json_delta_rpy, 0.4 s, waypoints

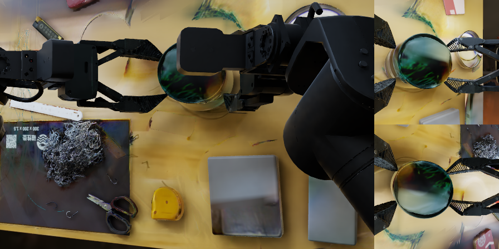R 389 46 34, 0 63 -78, 100 -1 -1, 51. L 391 154 39, 1 -64 -77, -100 -1 -1, 51. Camera 297 -196 718, 3 42 -91, 1 -91 -42

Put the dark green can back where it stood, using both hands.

{"right": {"position": {"x": 0.5, "y": 8.6, "z": 2.2}, "rotation": {"roll": 0.8, "pitch": -0.3, "yaw": 0.4}, "grip": 0.53}, "left": {"position": {"x": -2.3, "y": -6.5, "z": -1.5}, "rotation": {"roll": -0.8, "pitch": 0.1, "yaw": -0.7}, "grip": 0.53}}
